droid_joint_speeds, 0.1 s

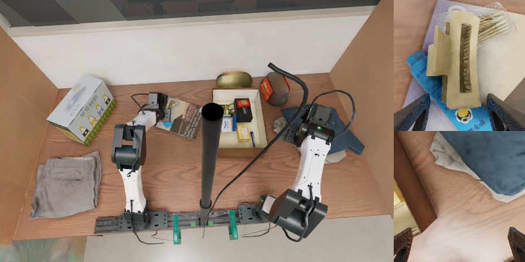R joints -29 73 67 -60 0 0, 249 -391 217, 35 -20 -91, -50 -87 0, 92. L joints -9 124 82 -15 1 2, 516 170 47, 54 -10 -84, -20 -98 -1, 58. Camera -104 18 1007, 47 -2 -88, -6 -100 -2

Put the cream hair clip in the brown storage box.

[0.00, 0.00, 0.00, 0.00, 0.00, 0.00, 0.01, 0.00, 0.03, 0.02, 0.03, 0.00, 0.00, 0.43]
